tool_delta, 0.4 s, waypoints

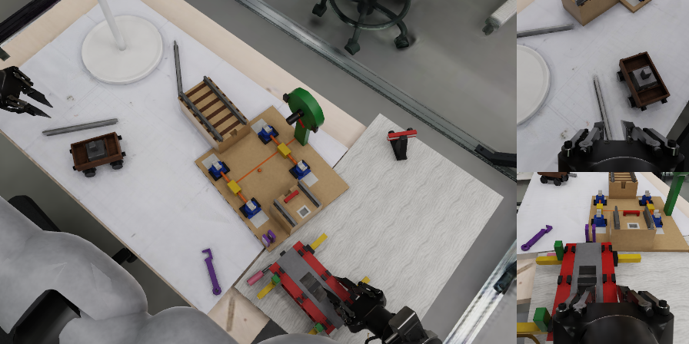R 147 963 142, -51 64 57, 75 0 67, 30. L -466 903 511, 43 90 0, -2 0 -100, 25. Camera 1016, 0 93 37, 100 0 0

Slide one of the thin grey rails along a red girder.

R500500500500500500490 L416507536510500477499
